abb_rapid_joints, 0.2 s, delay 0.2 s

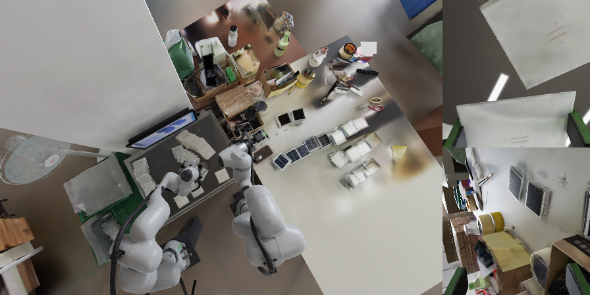R joints -7 -16 -9 -151 -84 120 -139, 394 -600 281, 6 -89 -45, -3 45 -89, 91. L joints -17 31 -28 -122 22 152 -91, 403 -128 34, 1 -9 -100, 55 -83 8, 89. Camera 319 -275 1364, 13 -7 -99, -49 -87 0
T_ROB_R: MoveAbsJ [-6.6,-16.0,-8.6,-150.9,-83.9,119.7,-139.3], vmax, fine, tool0;
T_ROB_R: g_MoveTo 90.8;
T_ROB_L: MoveAbsJ [-17.5,30.7,-27.6,-121.6,21.6,151.6,-91.2], vmax, fine, tool0;
T_ROB_L: g_MoveTo 89.0;

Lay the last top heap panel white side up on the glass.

T_ROB_L: MoveAbsJ [-14.7,32.2,-34.6,-121.8,21.1,147.0,-74.1], vmax, fine, tool0;
T_ROB_L: g_MoveTo 78.5;
